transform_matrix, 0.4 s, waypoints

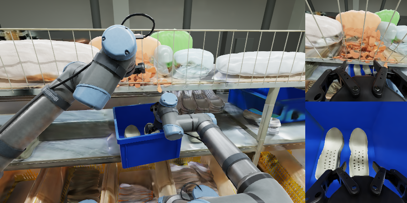R 333 -90 78, 50 8 -86, 15 -99 -1, 87. L 205 64 452, 91 1 -41, 3 -100 5, 88. Camera -456 39 586, 92 -12 -36, -13 -99 0
right matrix: 0.851 0.145 0.504 0.333 0.121 -0.989 0.080 -0.090 0.510 -0.007 -0.860 0.078; gripper: 0.087
left matrix: 0.411 0.031 0.911 0.205 0.059 -0.998 0.007 0.064 0.910 0.051 -0.412 0.452; gripper: 0.088

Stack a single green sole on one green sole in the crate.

right matrix: 0.536 0.367 0.760 0.358 0.200 -0.930 0.307 -0.064 0.820 -0.012 -0.572 0.150; gripper: 0.088
left matrix: 0.411 0.030 0.911 0.205 0.058 -0.998 0.006 0.064 0.910 0.050 -0.412 0.452
